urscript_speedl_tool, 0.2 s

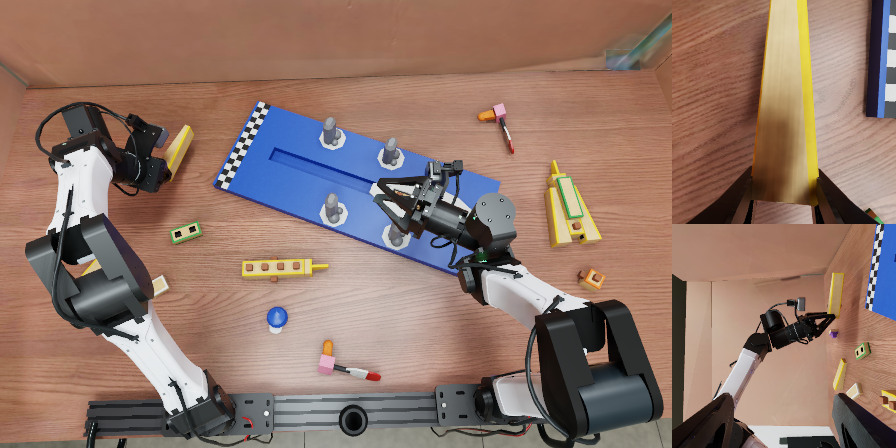R 78 680 316, -90 2 44, 1 100 -2, 57. L -371 825 427, 18 91 38, 94 -5 -33, 32. Camera 909, 0 93 36, 100 0 0

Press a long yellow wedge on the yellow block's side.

speedl(in_tool([0.000, 0.000, 0.000, 0.00, 0.00, 0.00]), a=5) # right
rq_move(98) # right
speedl(in_tool([-0.039, 0.115, -0.103, -0.17, 0.01, 0.32]), a=5) # left
rq_move(207) # left
